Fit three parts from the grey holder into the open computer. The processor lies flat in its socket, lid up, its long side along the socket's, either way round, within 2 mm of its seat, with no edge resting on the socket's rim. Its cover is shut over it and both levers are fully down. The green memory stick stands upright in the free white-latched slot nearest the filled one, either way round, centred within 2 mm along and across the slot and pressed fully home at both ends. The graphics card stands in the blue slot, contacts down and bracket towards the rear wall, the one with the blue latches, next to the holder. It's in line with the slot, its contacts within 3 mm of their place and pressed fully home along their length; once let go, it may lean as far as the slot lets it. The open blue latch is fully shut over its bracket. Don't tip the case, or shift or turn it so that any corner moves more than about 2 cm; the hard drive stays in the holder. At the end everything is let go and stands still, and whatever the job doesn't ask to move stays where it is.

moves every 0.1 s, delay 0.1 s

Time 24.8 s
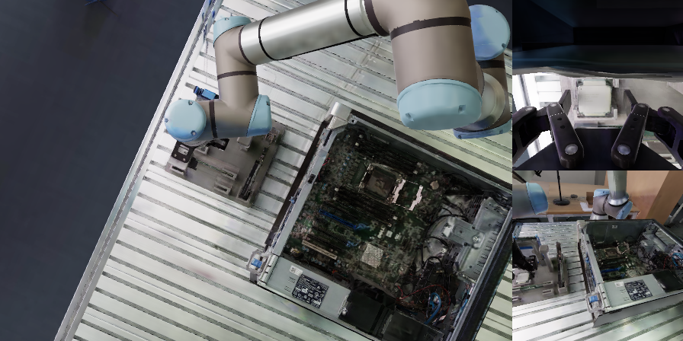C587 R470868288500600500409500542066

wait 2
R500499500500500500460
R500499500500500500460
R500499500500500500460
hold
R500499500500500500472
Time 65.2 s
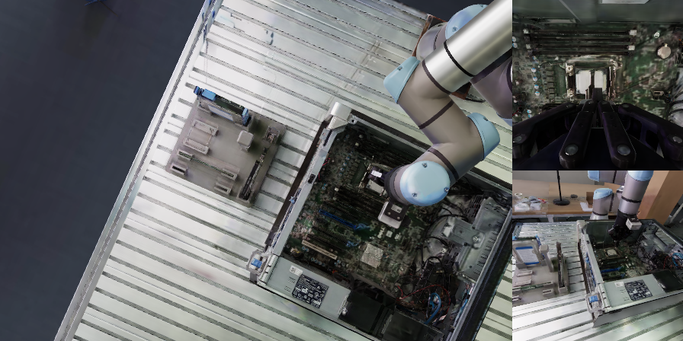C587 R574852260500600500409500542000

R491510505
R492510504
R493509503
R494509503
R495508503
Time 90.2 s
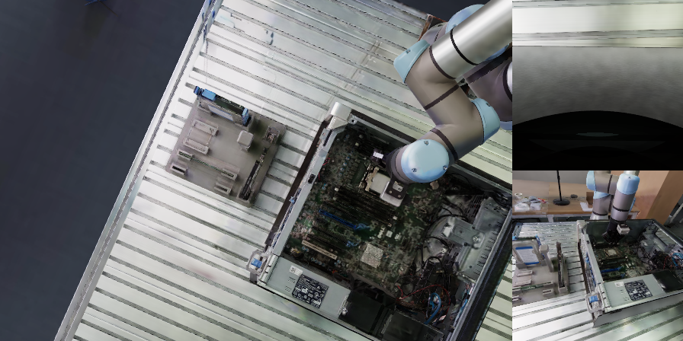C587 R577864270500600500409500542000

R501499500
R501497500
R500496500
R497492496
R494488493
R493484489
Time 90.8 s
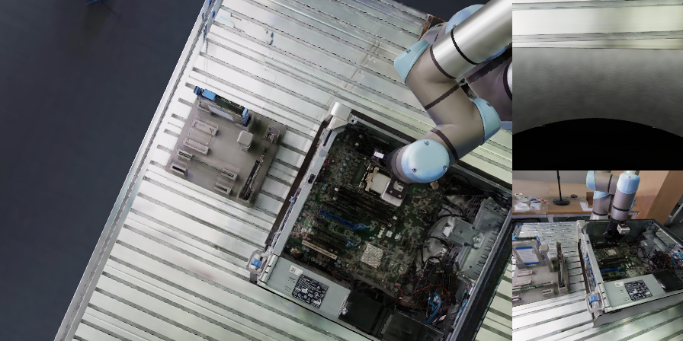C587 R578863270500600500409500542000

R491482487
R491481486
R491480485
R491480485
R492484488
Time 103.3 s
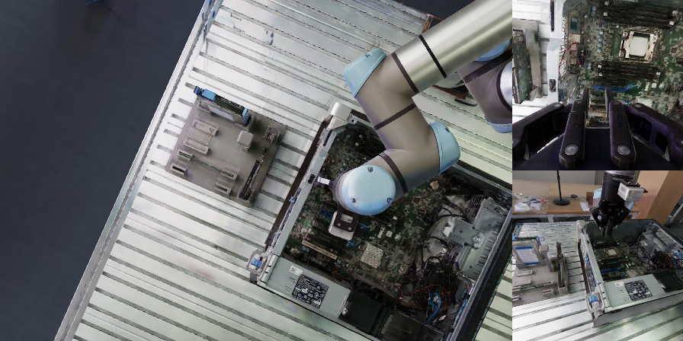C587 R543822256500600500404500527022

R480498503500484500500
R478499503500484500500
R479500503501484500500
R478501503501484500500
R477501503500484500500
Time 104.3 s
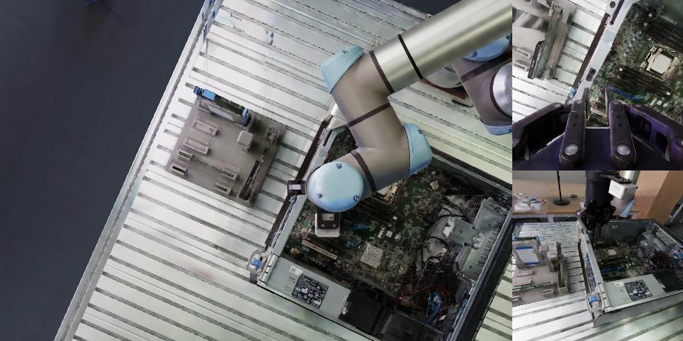C587 R530821258500600500400500496022

R476502503500483500500
R476502503500483500500
R476502503500483500500
R475502503500483500500
R476502503500484500500
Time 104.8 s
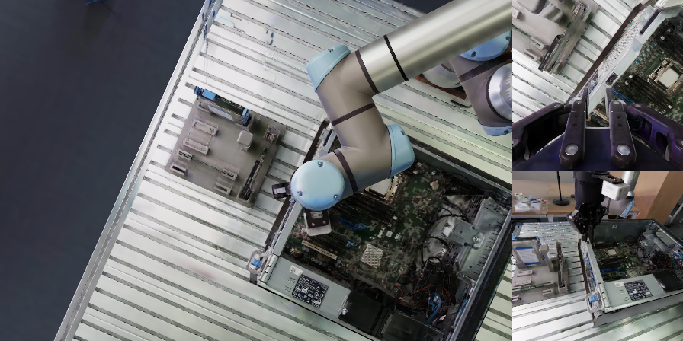C587 R523821259500600500403500478022

R476503503500484500500
R476503503500483500500
R475504503500483500500
R477504503500484500500
R477505504500484500500
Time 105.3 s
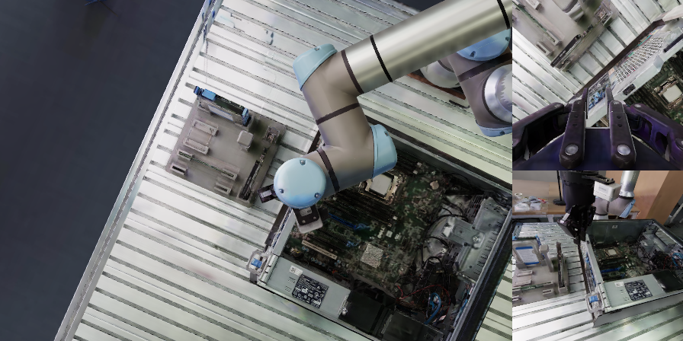C587 R516822259500600500408500461022

R477506504500483500500
R476506505500483500500
R477506504500484500500
R477508505500486500500
R477509505500487500500
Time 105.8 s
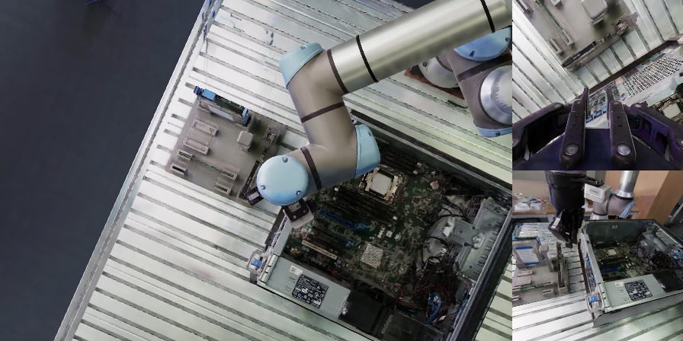C587 R510823260500600500416500446022

R477510505500489500500
R477511506500489499500
R477511506500490499500
R477511506500490500500
R477511506500491500500
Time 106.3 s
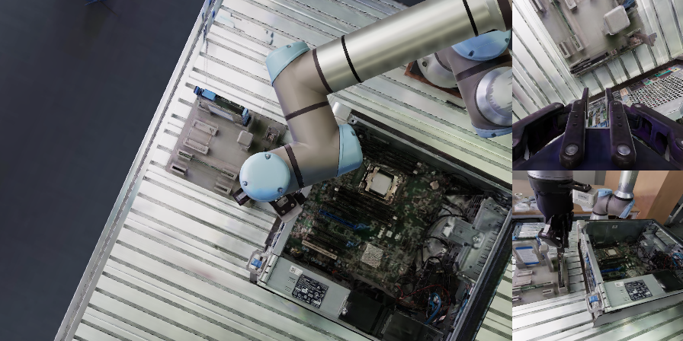C587 R503825262500600500423500437022

R482509504500493500500
R483510505500493500500
R483511505500493500500
R482512506500492500500
R480514506500491500500
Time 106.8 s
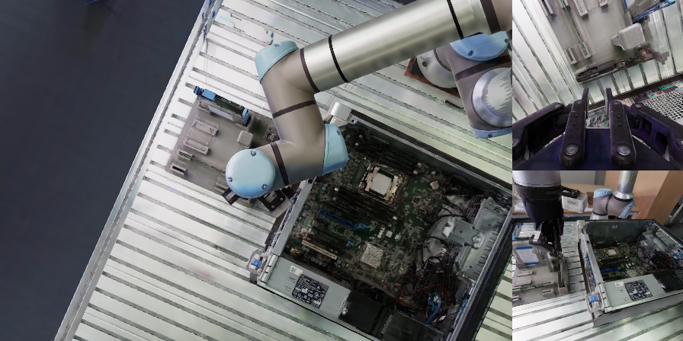C587 R498828263500600500428500431022

R479514506500491500500
R479515507500491500500
R479515507500491500500
R483513506500493500500
R483513506500493500500
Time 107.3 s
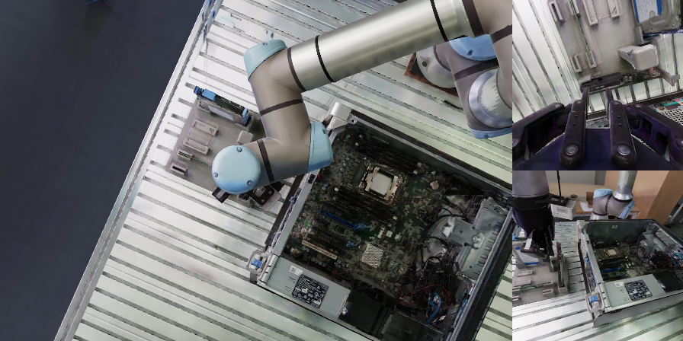C587 R492832265500600500435500424022

R482513506500492500500
R481514506500492500500
R480514507500491499500
R480515507500491499500
R479515507500491499500
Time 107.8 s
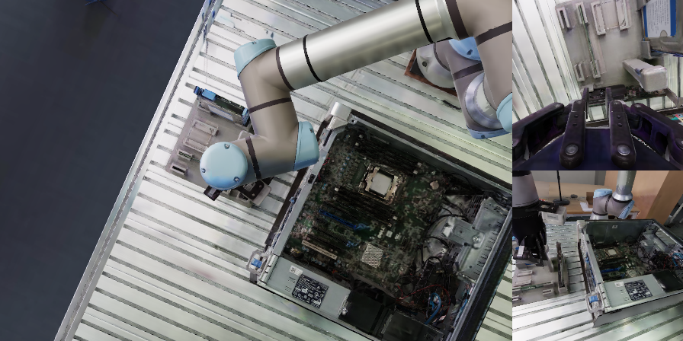C587 R486835267500600500442500419022

R479515507500491500500
R483513505500493500500
R484514505500493500500
R485516505500492500500
R485518505500492500500
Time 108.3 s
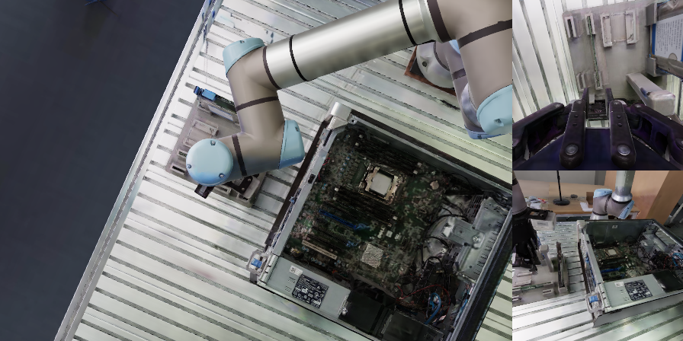C587 R481839268500600500449500414022

R484520506500491500500
R484520506500491500500
R484520506500491500500
R485519505500492500500
R488519504500494500500
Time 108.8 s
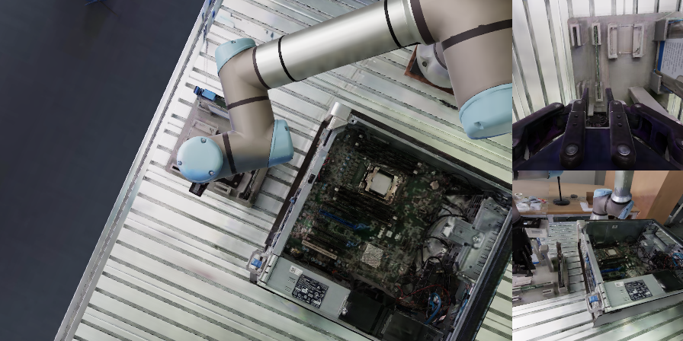C587 R476845270500600500457500410022

R491520503500496500500
R493519503
R495519502
R497518502
R498518502
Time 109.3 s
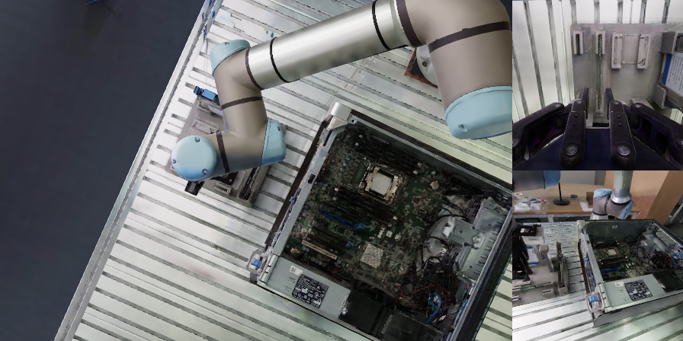C587 R474849270499600500460499408022

R499516502
R499515502
R500514502
R500513502
R500512502
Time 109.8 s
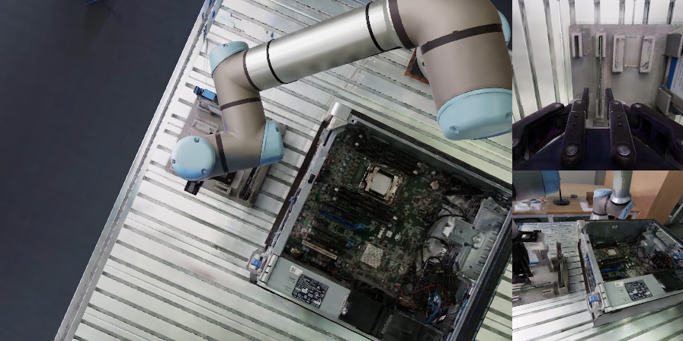C587 R473852270499600500460499408022

R500511502
R500510501
R500509501
R500509501
R500509501
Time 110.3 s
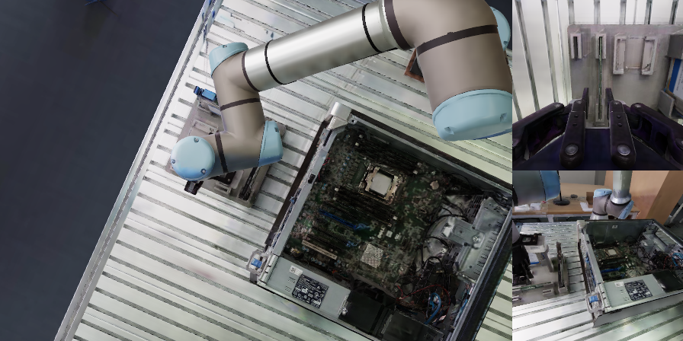C587 R473854270499600500460499408022

R500508502
R500508502
R500508502
R501508502
R501508501
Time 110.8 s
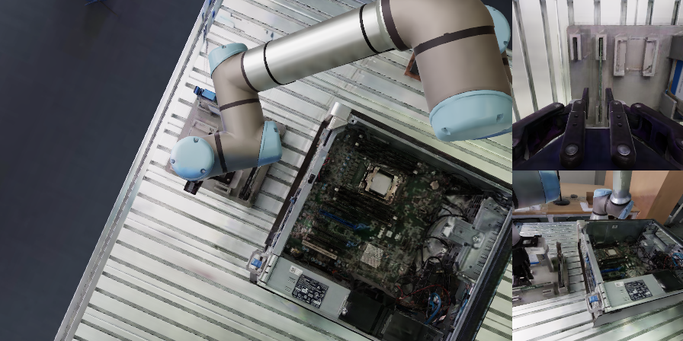C587 R473856270499600500460499408022

R501508501
R501508501
R500508501
R500507501
R500506501
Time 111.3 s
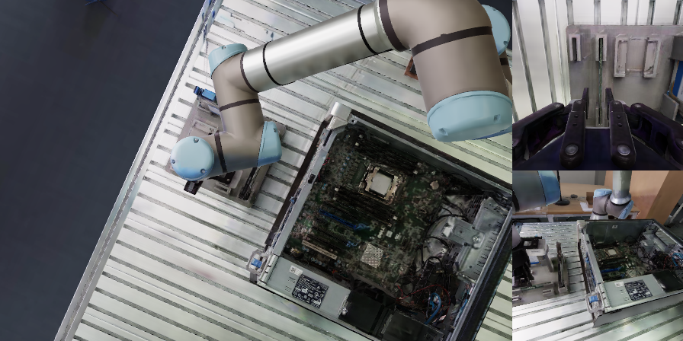C587 R473857270499600500460499408022

R501505501
R501504501
R501503501
R501503501
R501502501
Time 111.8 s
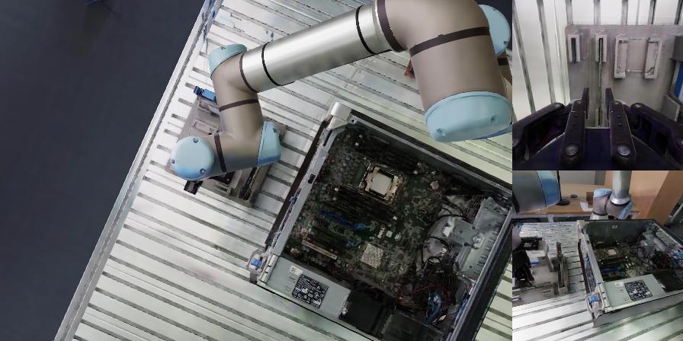C587 R473858271500600500460500408022

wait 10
R499502500
R499504500
R499507501
R499509501
R500510501
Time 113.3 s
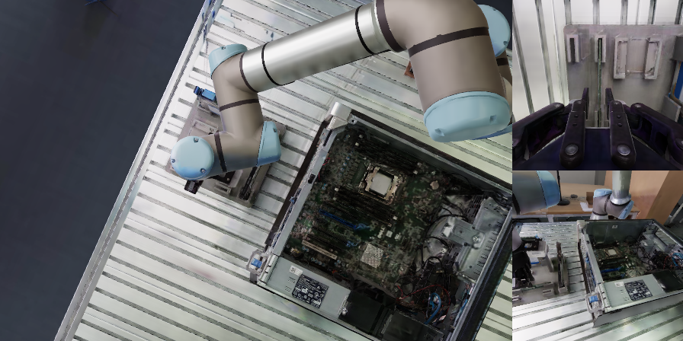C587 R473859271499600500460500408022

R500510501
R501509501
R501509501
R501508501
R500508501
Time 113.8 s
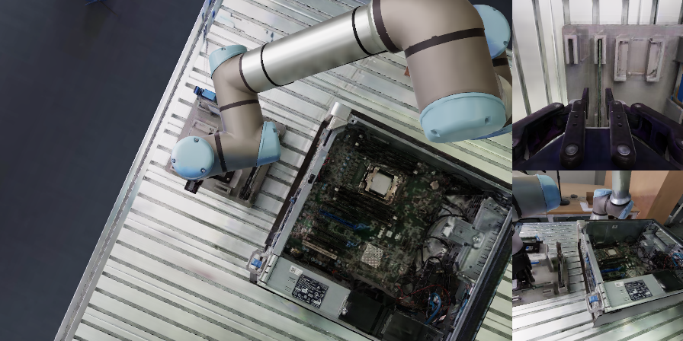C587 R473861271499600500460500408022

R500508500
R500507500
R501507500
R501506500
R501506500
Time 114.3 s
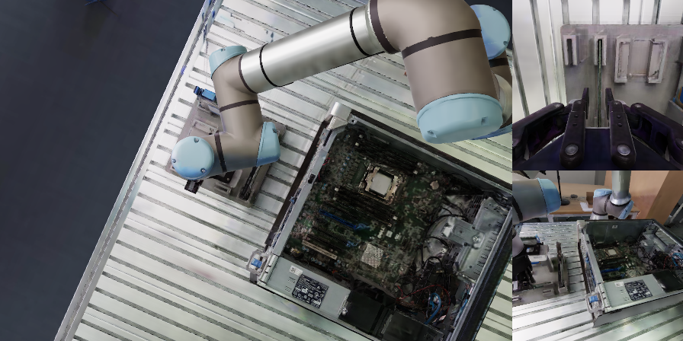C587 R472863271499600500460500408022

R501506500
R501506500
R501507500
R501507501
R501507501
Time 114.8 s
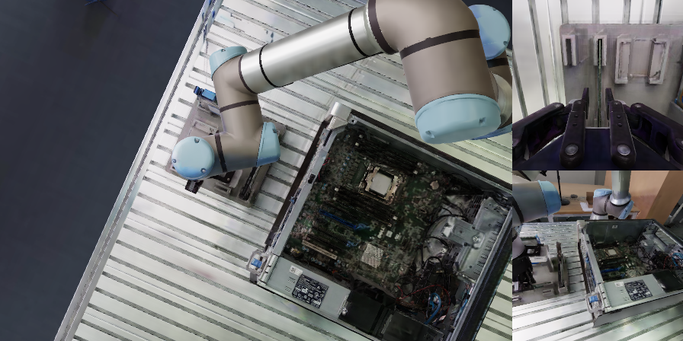C587 R473864271499600500460500408022

R501507500
R500506500
R500504500
R500503500
R500503500
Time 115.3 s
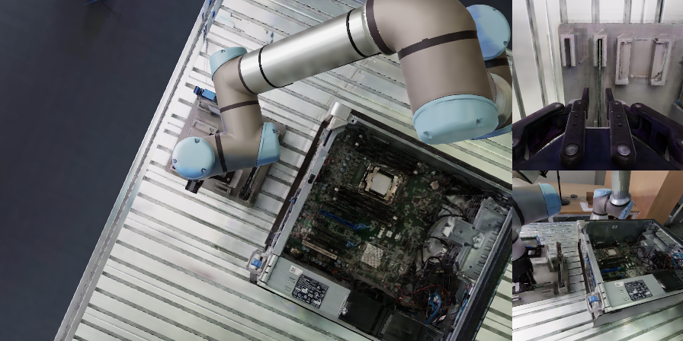C587 R473865271500600500460500408022

R500502500
hold
hold
hold
hold
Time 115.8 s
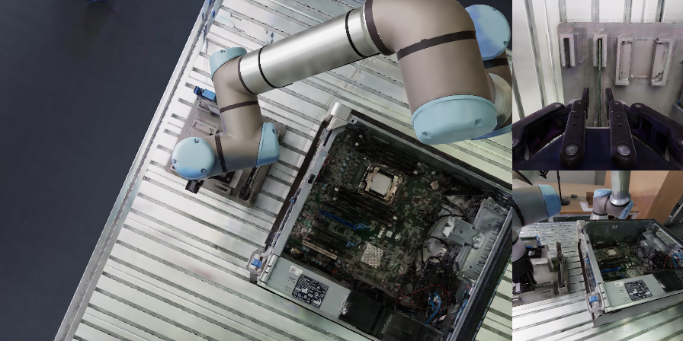C587 R473866271500600500460500408022

R500500500500500500478
R500500500500500500478
R500500500500500500478
hold
R500500500500500500489
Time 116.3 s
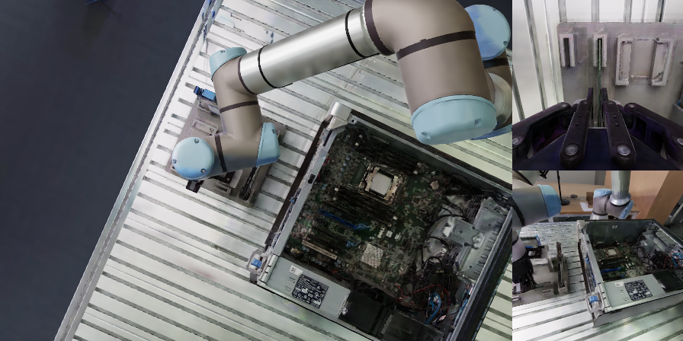C587 R473866271500600500460500408002

hold
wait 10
R500494500
R500489500
R500484500
R500479500
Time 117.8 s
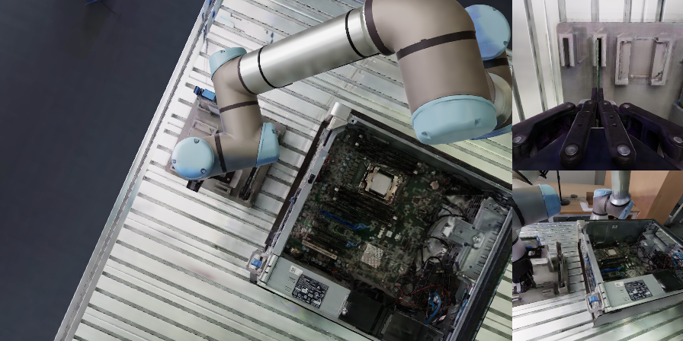C587 R473865271500600500460500408001

R500476500
R500475500
R500474500
R500473500
R500473500
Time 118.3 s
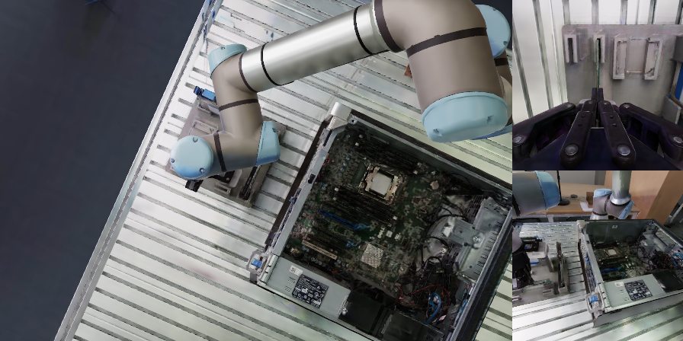C587 R473858271500600500460500408001

R500473500
R500473500
R500476500
R500482500
R500488500
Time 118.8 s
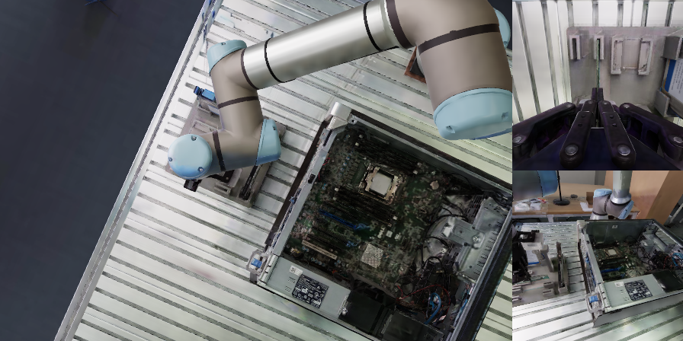C587 R473851271500600500460500408001

R500493500
R500496500
R499497500
hold
hold
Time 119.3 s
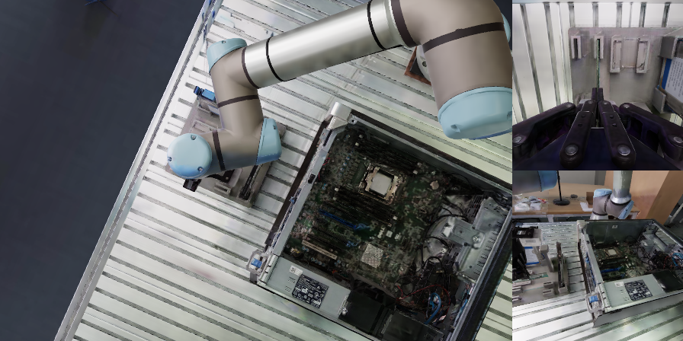C587 R473849271500600500460500408001

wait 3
R502495500
R503490499
R505484499
R506480498
R506477498
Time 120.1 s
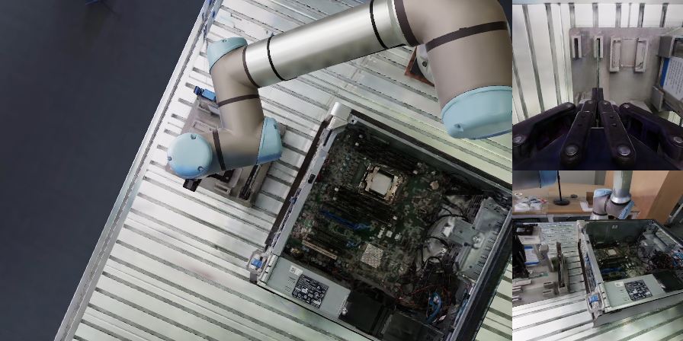C587 R473846271500600500460500408001

R506476498
R506476498
R506478498
R509480497
R512481496
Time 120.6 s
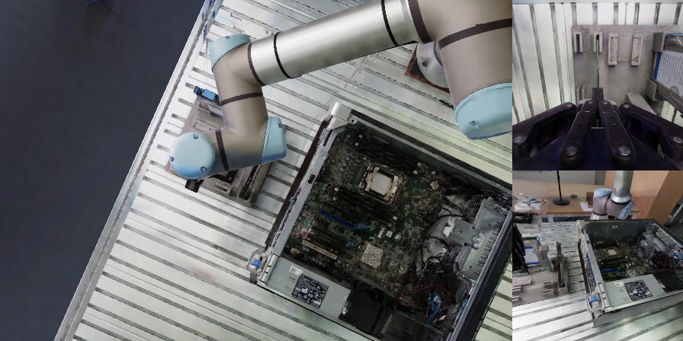C587 R475840271500600500460500408001

R515482495
R516483494
R518484494
R519485494
R519484494
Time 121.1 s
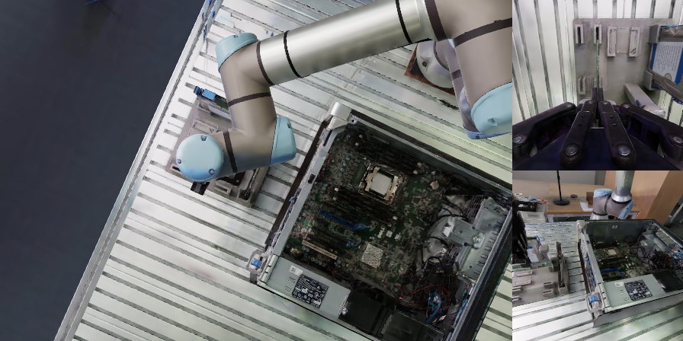C587 R479834269500600500460500408001

R518486495
R519487495
R519488495
R520488494
R521488494
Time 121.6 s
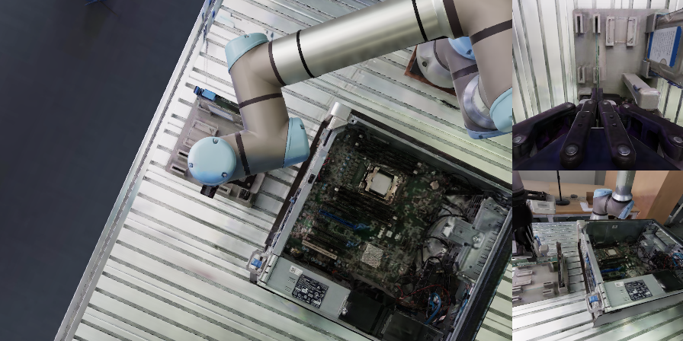C587 R485829267500600500460500408001

R522488494
R522488494
R522488494
R521489494
R521489494
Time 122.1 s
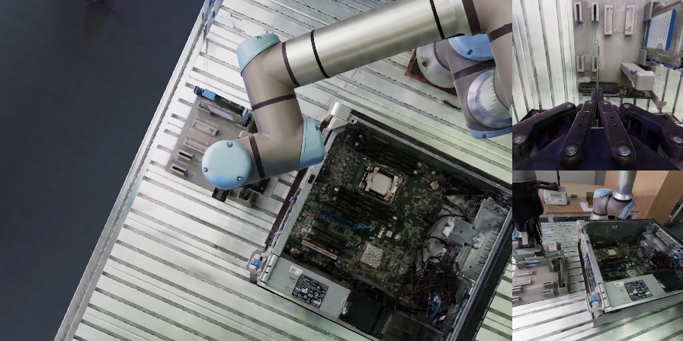C587 R490826266500600500460500408001

R521489494
R522489494
R522489494
R522490494
R522490494
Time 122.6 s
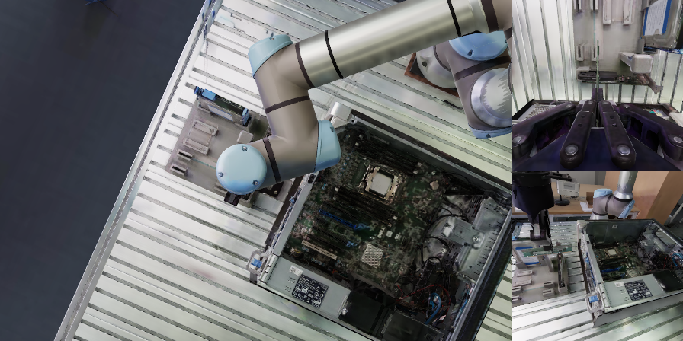C587 R496822264500600500460499408001

R523490494
R521491494
R522492495
R523493495
R524494495
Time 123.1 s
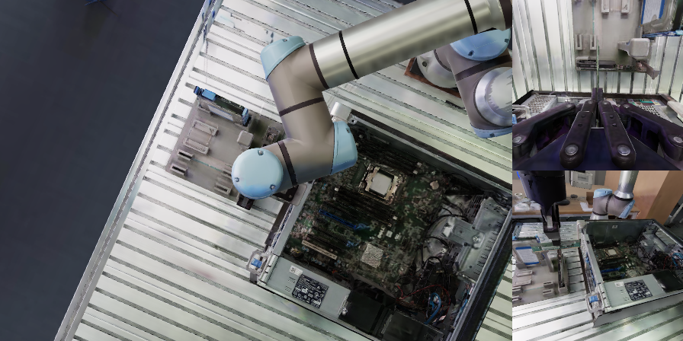C587 R502819262500600500460499408001

R525495495
R525496494
R525496494
R525496494500501499498
R523497495
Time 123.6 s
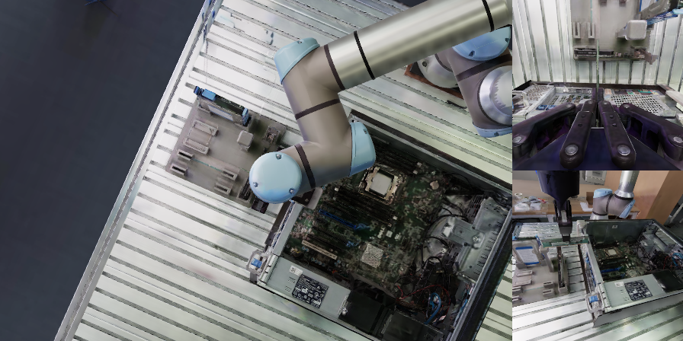C587 R509817260500600500460499408001

R524498495
R524499496
R525500496
R525501496500500499498
R526501495
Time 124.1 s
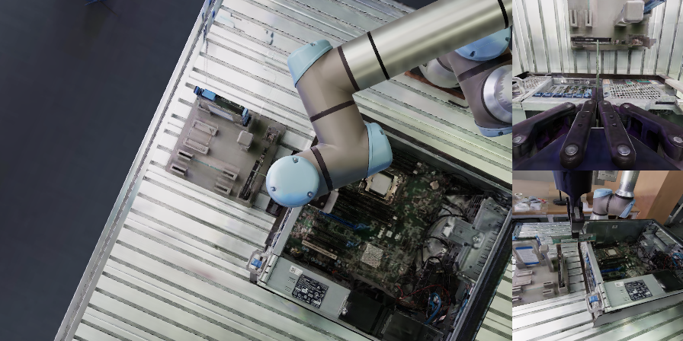C587 R516816259500600499459500409001

R526501495
R526501495500500498498
R524501496
R524501496
R525501496
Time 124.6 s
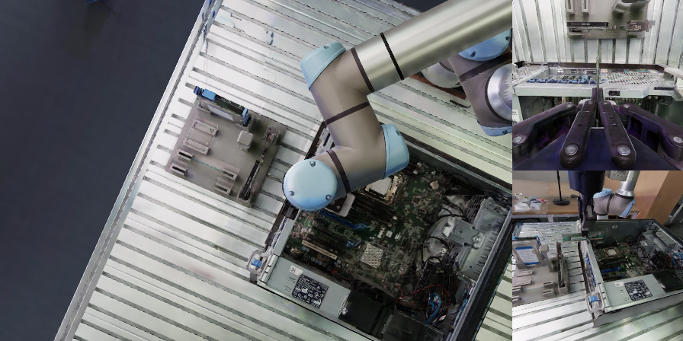C587 R524816258501600499459500409001

R525502495
R526502495500501499498
R526502495
R526502496
R526501496
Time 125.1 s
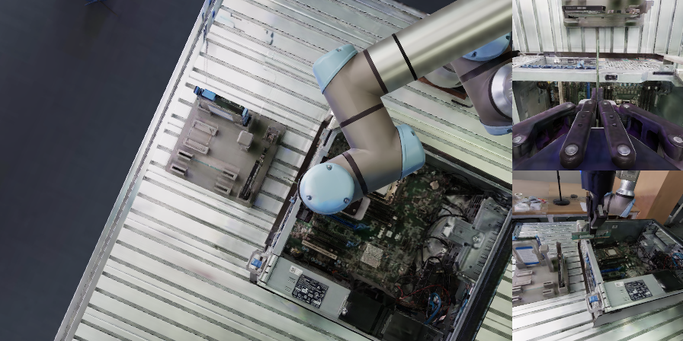C587 R530816256502600499458500409001

R524501496
R524502496
R525503496500501499498
R525504496
R526505496
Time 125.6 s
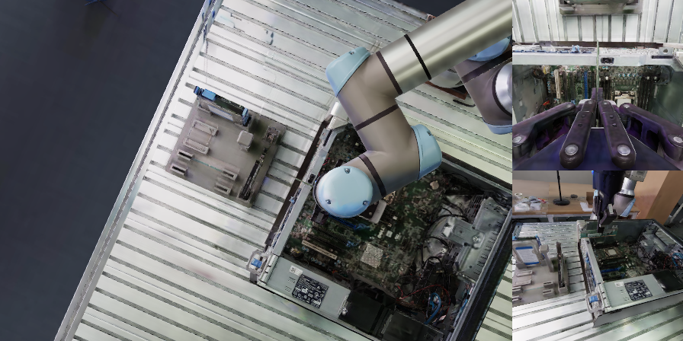C587 R537816255502600499458500409001

R526505495
R526505495499500499498
R525505495
R523505496
R522507496
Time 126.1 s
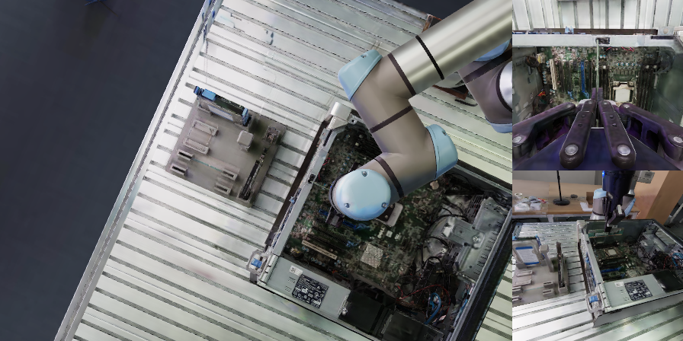C587 R545817253503600498458500409001

R521510496
R520513496
R520515496500501499498
R520516495
R520517495
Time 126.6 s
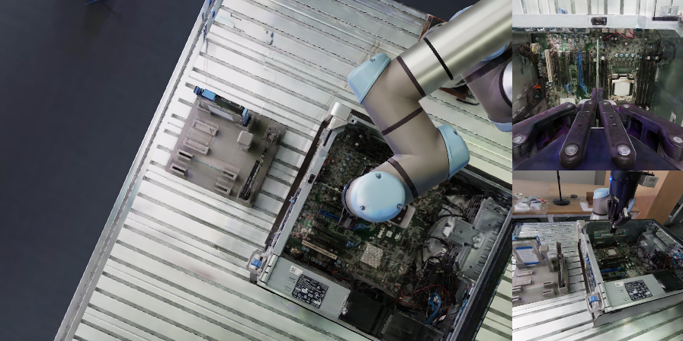C587 R551820252503600498457500410001

R520517495
R518515496
R516517497
R514519497
R513521497
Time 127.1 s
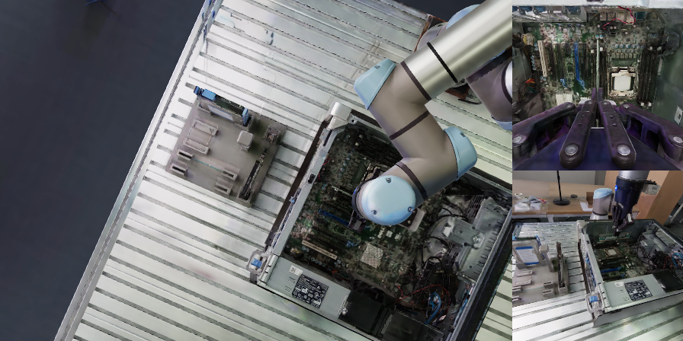C587 R556825251504600498457500410001

R512522497
R512524497
R512524497
R512524497
R511522498
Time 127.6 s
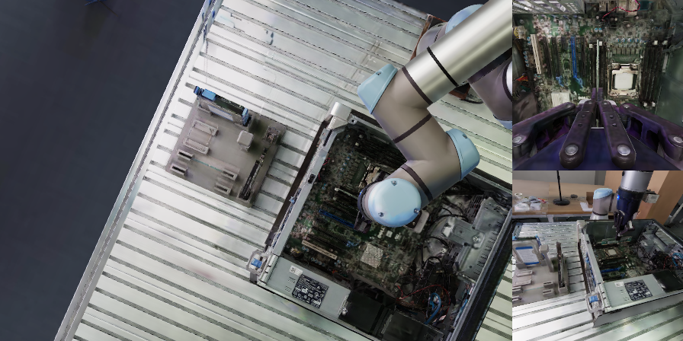C587 R559831250503600498457500410001

R510523498
R509524499
R508525499
R507525499
R506522499
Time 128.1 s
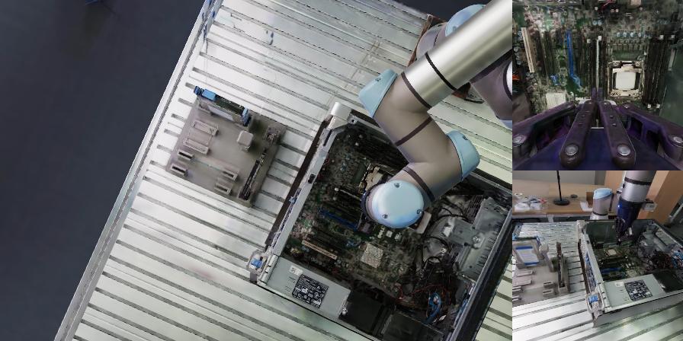C587 R562838249503600498457499410001

R505521499
R504520500
R503519500
R503518500
R503517500
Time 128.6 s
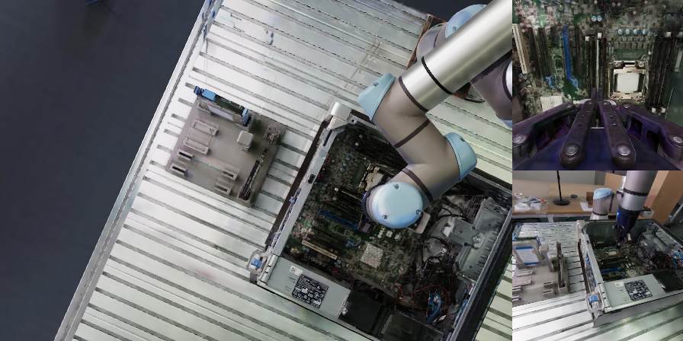C587 R562843249503600498457499410001

R503516500
R503514500
R502513501
R502512501
R501511501
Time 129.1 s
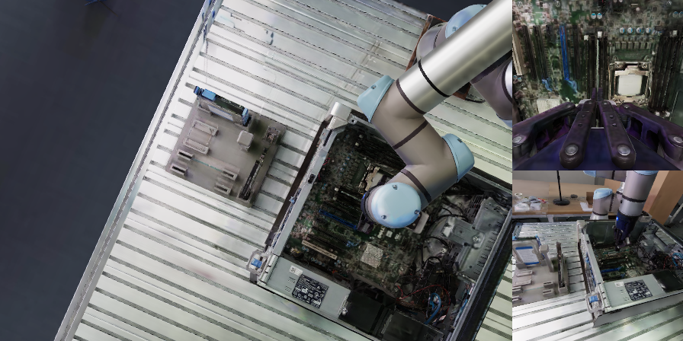C587 R563847249503600498457499410001

R501510501
R501510501
R501509501
R501508501
R501508501
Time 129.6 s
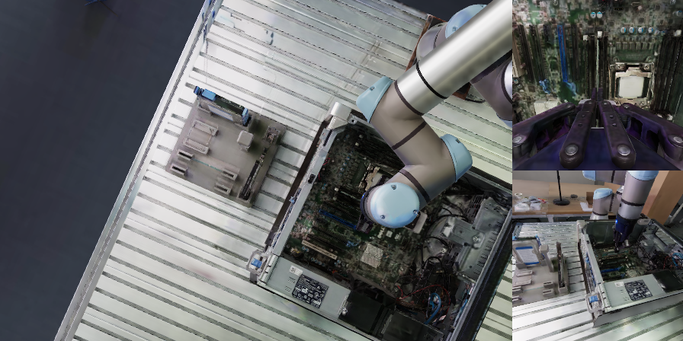C587 R563850249503600498457499410001

R501507501
R501507501
R501506501
R501506501
R501506501
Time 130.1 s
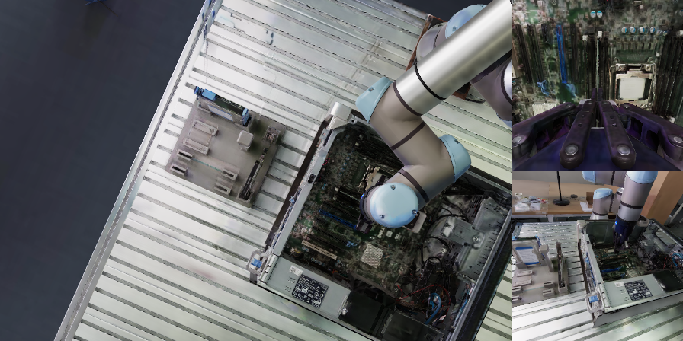C587 R563851249503600498457500410001

R501506501
R501506501
R501506501
R501506501
R501506501
